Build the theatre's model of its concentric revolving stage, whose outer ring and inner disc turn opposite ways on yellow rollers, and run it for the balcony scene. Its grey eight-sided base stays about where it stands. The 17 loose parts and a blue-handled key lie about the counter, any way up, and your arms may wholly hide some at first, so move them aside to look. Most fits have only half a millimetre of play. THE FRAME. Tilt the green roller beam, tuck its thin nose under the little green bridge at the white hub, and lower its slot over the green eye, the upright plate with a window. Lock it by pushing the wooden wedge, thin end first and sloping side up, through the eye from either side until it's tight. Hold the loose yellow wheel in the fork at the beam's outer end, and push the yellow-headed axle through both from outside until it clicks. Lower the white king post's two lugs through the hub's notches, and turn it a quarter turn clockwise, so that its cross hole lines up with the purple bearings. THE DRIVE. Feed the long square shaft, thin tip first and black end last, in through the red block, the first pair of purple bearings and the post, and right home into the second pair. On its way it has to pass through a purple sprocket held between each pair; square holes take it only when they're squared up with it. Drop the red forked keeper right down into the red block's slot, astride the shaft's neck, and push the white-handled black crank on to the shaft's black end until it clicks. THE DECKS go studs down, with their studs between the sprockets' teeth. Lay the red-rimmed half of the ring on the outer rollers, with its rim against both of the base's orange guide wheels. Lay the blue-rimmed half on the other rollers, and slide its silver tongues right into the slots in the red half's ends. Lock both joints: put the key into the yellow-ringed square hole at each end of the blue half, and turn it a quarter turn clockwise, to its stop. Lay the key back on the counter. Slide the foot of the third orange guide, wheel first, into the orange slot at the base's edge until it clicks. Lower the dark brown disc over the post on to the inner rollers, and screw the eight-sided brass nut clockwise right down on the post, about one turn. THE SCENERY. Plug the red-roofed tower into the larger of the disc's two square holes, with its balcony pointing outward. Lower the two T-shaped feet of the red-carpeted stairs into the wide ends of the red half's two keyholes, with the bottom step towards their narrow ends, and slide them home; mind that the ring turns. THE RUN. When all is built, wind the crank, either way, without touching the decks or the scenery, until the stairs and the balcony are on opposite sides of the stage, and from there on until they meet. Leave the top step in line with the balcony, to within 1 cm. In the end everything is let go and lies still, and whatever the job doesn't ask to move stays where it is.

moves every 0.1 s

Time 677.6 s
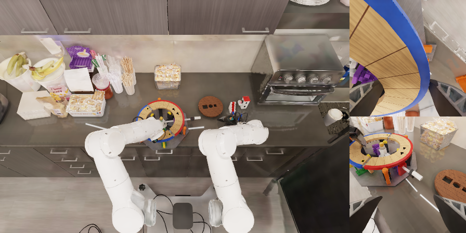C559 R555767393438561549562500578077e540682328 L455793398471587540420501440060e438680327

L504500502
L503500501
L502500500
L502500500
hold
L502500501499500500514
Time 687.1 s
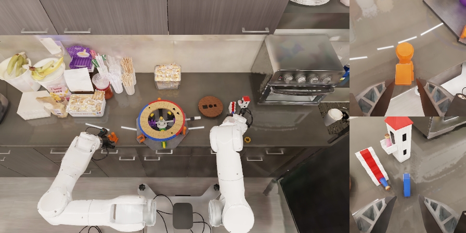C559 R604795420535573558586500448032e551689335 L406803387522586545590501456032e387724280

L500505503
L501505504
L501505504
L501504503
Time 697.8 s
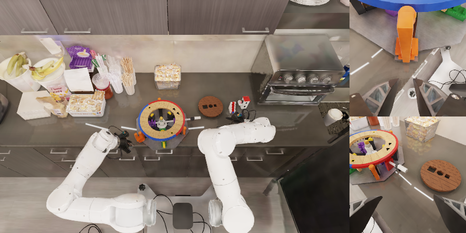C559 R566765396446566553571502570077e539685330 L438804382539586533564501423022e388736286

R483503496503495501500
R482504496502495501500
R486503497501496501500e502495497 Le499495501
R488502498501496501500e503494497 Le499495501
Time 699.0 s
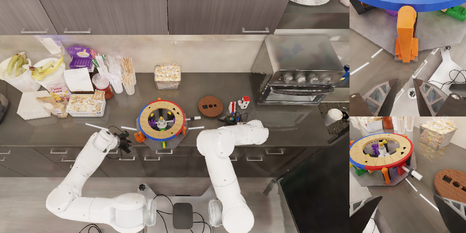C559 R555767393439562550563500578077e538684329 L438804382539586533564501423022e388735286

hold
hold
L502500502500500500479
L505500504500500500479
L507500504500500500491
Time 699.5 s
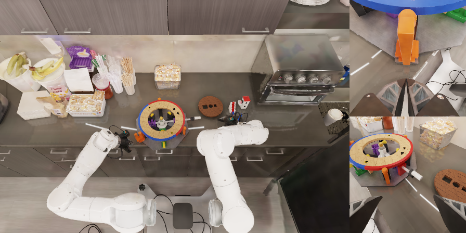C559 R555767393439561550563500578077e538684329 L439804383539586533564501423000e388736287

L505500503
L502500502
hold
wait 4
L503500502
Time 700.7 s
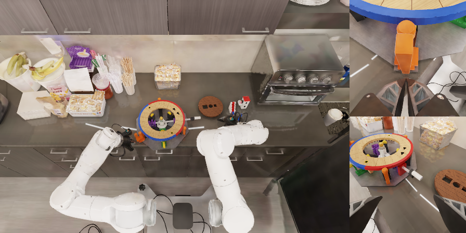C559 R555767393439561550563500578077e538684329 L442804386539586533564501423000e389739290

L503500502
L502500501
L502500501
L502500502
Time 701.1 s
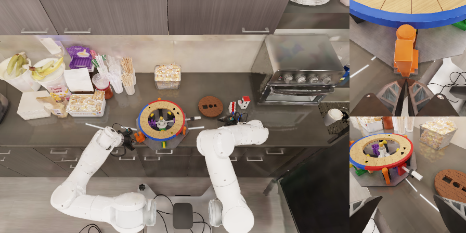C559 R555767393439561550563500578077e538684329 L442804386539586533564501423000e389739291

L503501502
hold
hold
hold
hold
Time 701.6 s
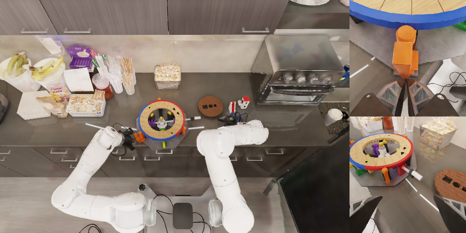C559 R555767393439561550563500578077e538684329 L443804387539586533564501423000e389739291

R508505505497506499460 L493491494500500500540
R517509509494513497460 L485482488500500500540
R519511510493515496469 L477476494502500498540
R518511509494515497488 L476476501504500495540
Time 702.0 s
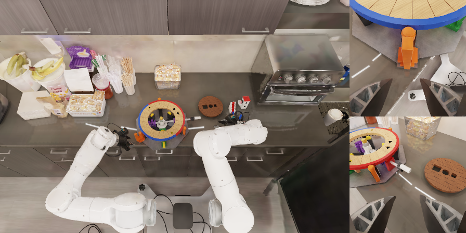C559 R561770397450567554576503565034e535686329 L437797384542584535563500422051e388733286

R513508506496510498500 L479483503503499496534
R513507506496510498500 L479483505503500496519
R516508508496512498500 L477478507504501495506
R513507507497510498500 L475479508504500496500
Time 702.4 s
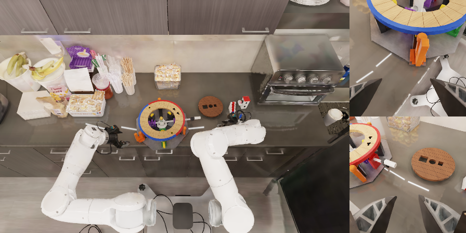C559 R566774400460572558585505552032e533688329 L429789387548579538562500422077e387729283

R513508507497511498500 L477479509504500495500
R516509509497513498500 L475477509505500495500
R514508508497510498500 L476479509504499496500
R515508508498510498500 L477479508504499495500
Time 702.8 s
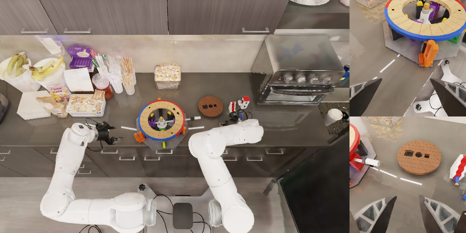C559 R571777402470575560592505539032e531689329 L421781389553574542562500421077e387728283

R518509510498513498500 L476476510505500494500
R515509508498511499500 L477479509504500495500
R513509508498511499500 L477479509505500495500
R516511509498513499500 L475477509506500494500
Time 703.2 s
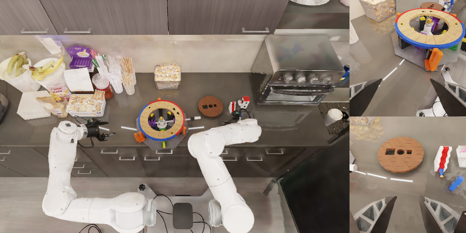C559 R579781407485577562598504519032e531691330 L411771393561565546560500420077e387730285

R513509508499510499500 L477479508505499495500
R516510509499513499500e508496501 L487489504502499497500
R522513512499517498500e512494502 L496496501
R520512513500517499500
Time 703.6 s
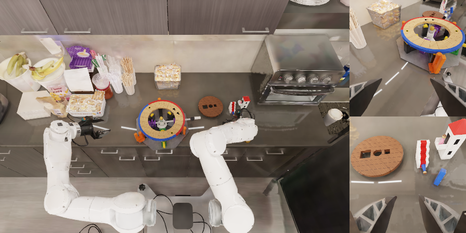C559 R588785411500578563600502497032e533691331 L407767395563561549561500421077e388732287

R519512512500517499500
R519513511500517499500
R519513511501517499500e518495504
R517512509502516499500e522492504
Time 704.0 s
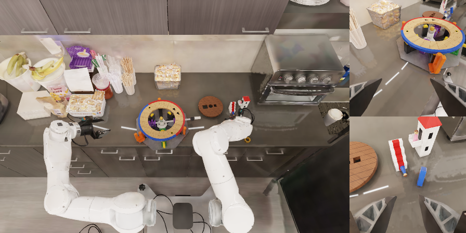C559 R596790415517577561597499475032e536692333 L407767395563561549561500421077e388732287

R512508509503513501500
R510507507501510500500
R506505503500506499500
R505504503501505499500e516494501
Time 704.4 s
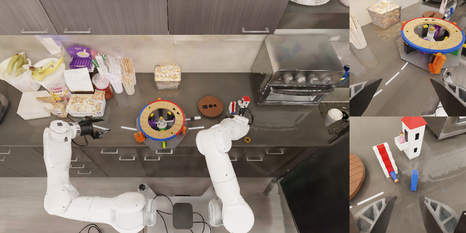C559 R600792418528575560591499459032e540692334 L407767395563561549561501421077e388732287

R506504504501505500500e520492501
R505503504501505501500
R506503504501505500500
R505504503501505500500
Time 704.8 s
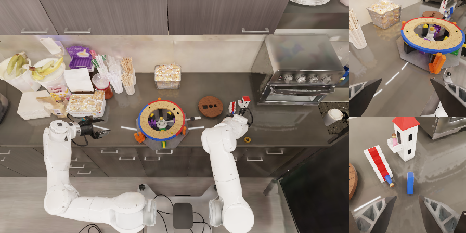C559 R602794419532574559588500453032e544691335 L407767395563561549561501421077e388732287

R506504502501505499500e512499502
R505504502501504499500e513498502
R502502502
hold
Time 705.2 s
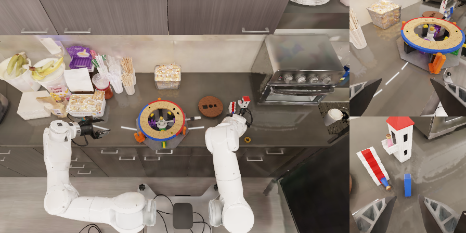C559 R604795420535573559586500449032e547691336 L407767395563561549561501421077e388732287

hold
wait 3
R505508506500499500500
R508514511500497500500
R509513510
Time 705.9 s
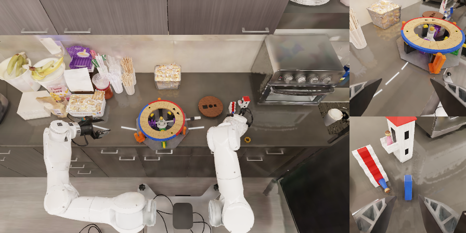C559 R605798423534573559587500451032e550694338 L407767395563561549561501421077e388732287

R507509508500498500500
R505508507
R506507506
R505506505
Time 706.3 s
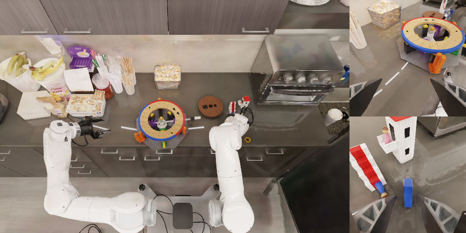C559 R607802426532573560588500452032e552698340 L407767395563561549561501421077e388732287

R504504503
R503504503
R504504504
R504505504
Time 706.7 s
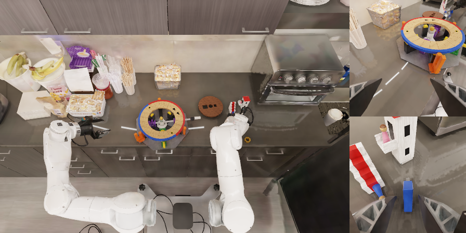C559 R608803428532573560588500452032e553700341 L407767395563561549561501421077e388732287

R504504503
R502502501
hold
hold
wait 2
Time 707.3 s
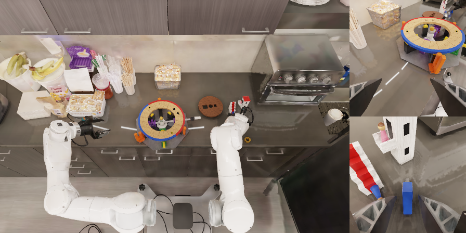C559 R609804428532573560588500452032e554701341 L407767395563561549561501421077e388732287

R501500499500500499468
R501500499500500500468
R500500500500500500483
R500500500500500500488
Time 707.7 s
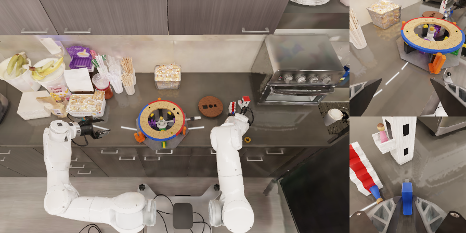C559 R609804428533573560588500452013e554700341 L407767395563561549561501421077e388732287

R500500500500500500488
R500500500500500500488
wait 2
R499485500
R499469499
R492458500501501501490
R484459497500503502490
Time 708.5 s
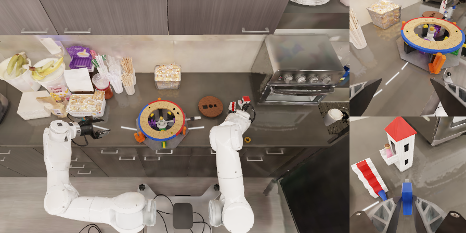C559 R607793427533574558587501451013e551693337 L407767395563561549561501421077e388732287

R471461493499504504490
R462462491499505506490
R457466490499506507490
R456469489498506507490
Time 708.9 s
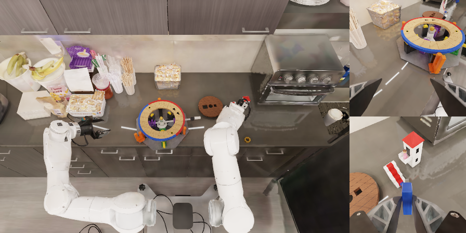C559 R592779422531579553582506443013e544681328 L407767395563561549561501421077e388732287

R459478489497506507490e497477479
R463483491497505506490e505481483
R464487491497504507490
R464489492497504507490
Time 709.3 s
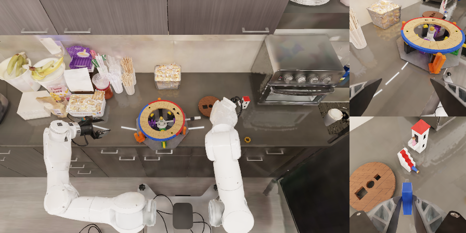C559 R578773417528585546576510436013e543674322 L407767395563561549561501421077e388732287

R465491491496504506490
R465491492496504506490e506491492
R464492492496504506490e510492494
R462494492496504508490
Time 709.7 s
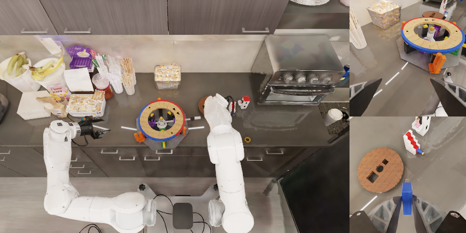C559 R563770412523590537570511430013e544672319 L407767395563561549561501421077e388732287

R463495492496503507490
R464496491495503507490
R463497491494503507490e506499501
R464497491494502507490e507500502
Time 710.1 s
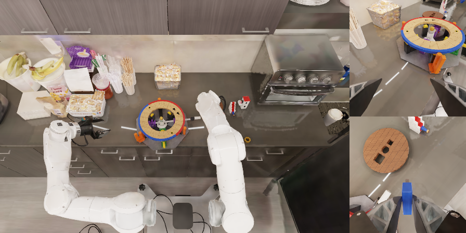C559 R549769408516595528565512425013e544671319 L407767395563561549561501421077e388732287

R463499491494502508490
R464500490493502507490
R464501491493502507490
R463501491493502508490
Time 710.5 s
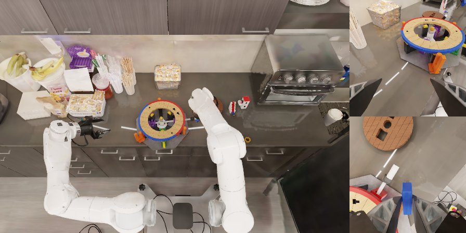C559 R535770403506598517561510422013e545673321 L407767395563561549561501421077e388732287

R464501490492501508490e506507510
R466501491492501508490e507508511
R465502491492501509490
R465503490491500509490
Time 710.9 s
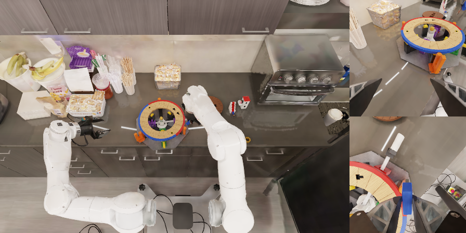C559 R521771399495600505559507420013e546677325 L407767395563561549561501421077e388732287

R469503491492500508490
R468504492492499508490
R468504491491499508490
R471504492492499508490
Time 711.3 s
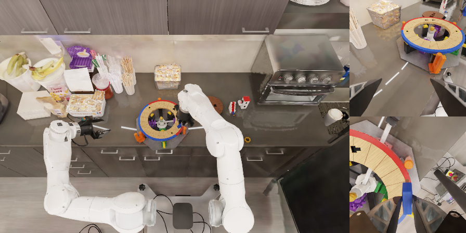C559 R508773395484598492560503420013e546683330 L407767395563561549561501421077e388732287

R482503496495499505490
R485503497496499504490
R484502496496499504490
R484503495496499504490
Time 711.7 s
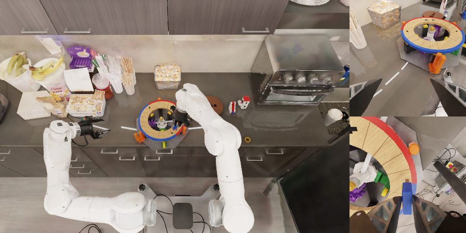C559 R502774393478596485561501421013e546687333 L407767395563561549561501421077e388732287

R487502496497499503490
R490502497497499503490
R491501498498499502490
R492501498498500502490
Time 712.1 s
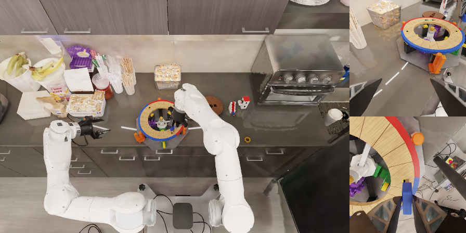C559 R499775392476595481562500421013e546690335 L407767395563561549561501421077e388732287

R491500498498500502490
R492501498498500502490
R493501498
R496500499
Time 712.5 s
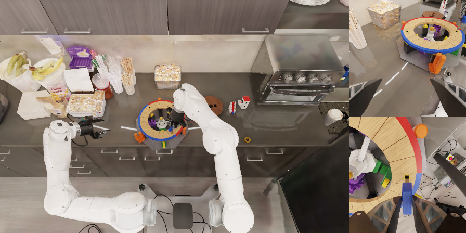C559 R496775391474594479562500422013e545691336 L407767395563561549561501421077e388732287

R497499500e503503503
R498499500e504503503
R498499500
hold
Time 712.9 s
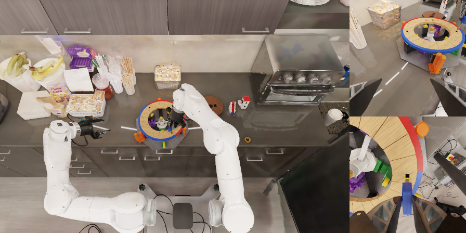C559 R496775391474594479562500421013e546692336 L407767395563561549561501421077e388732287

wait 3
R501502500499500502490
R502505500
R502505501
R501504500499500501490
